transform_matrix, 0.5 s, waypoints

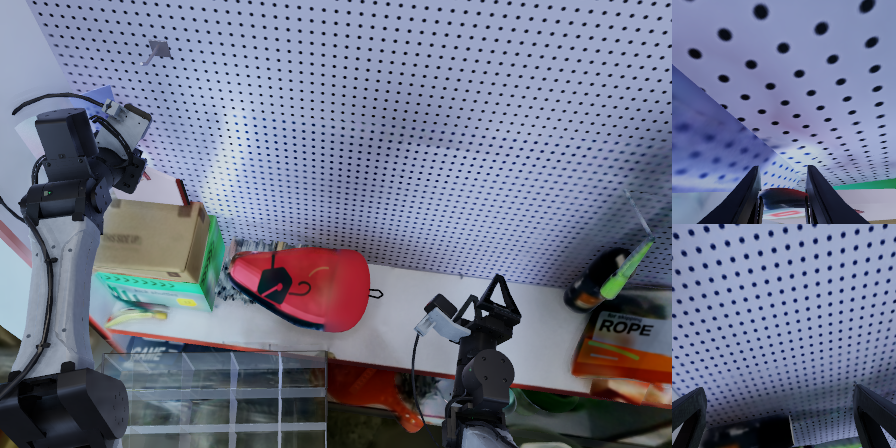R 372 -312 206, 95 -32 5, -10 -16 98, 92. L 587 319 344, 89 6 -45, -18 -87 -46, 27. Camera 17 -12 886, 60 -5 -80, -3 -100 4
right matrix: 0.307 -0.105 0.946 0.372 0.934 -0.159 -0.320 -0.312 0.184 0.982 0.049 0.206; gripper: 0.092
left matrix: 0.417 -0.175 0.892 0.587 -0.492 -0.869 0.059 0.319 0.765 -0.463 -0.448 0.344; gripper: 0.027

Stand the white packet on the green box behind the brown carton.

right matrix: 0.306 -0.115 0.945 0.372 0.935 -0.150 -0.321 -0.311 0.179 0.982 0.061 0.209
left matrix: 0.398 -0.179 0.900 0.595 -0.493 -0.869 0.046 0.332 0.774 -0.462 -0.434 0.348; gripper: 0.022
